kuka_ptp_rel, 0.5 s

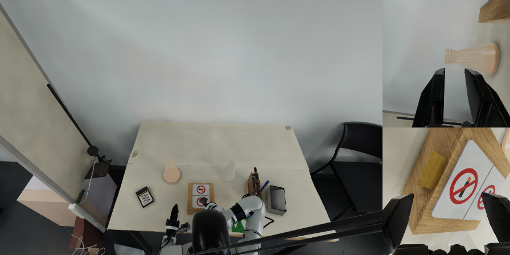R joints -90 -43 82 -51 19 87 28, 245 -9 91, 48 29 -83, 71 43 56, 73. L joints 24 43 -30 -42 67 32 25, 235 138 117, 98 -16 9, 9 -1 -100, 21. Camera -116 59 1077, 68 0 -73, -1 -100 -1

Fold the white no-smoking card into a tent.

R: PTP_REL {A1 4.58, A2 1.15, A3 5.59, A4 3.96, A5 -2.99, A6 -3.84, A7 -5.52}
R: GRIP(73.4)
L: GRIP(19.7)
